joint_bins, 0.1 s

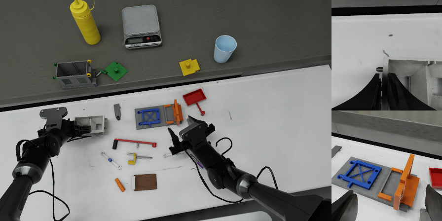R joints 34 99 -39 22 -31 -13, 383 -83 103, 82 34 -45, 38 -93 -2, 72. L joints -1 105 -63 -10 18 12, 447 289 79, 57 -2 -82, -6 -100 -2, 5. Camera 161 1 794, 38 -5 -92, -14 -99 0

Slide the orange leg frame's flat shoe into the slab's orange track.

122 127 129 104 127 143 222 128 130 129 124 125 132 0
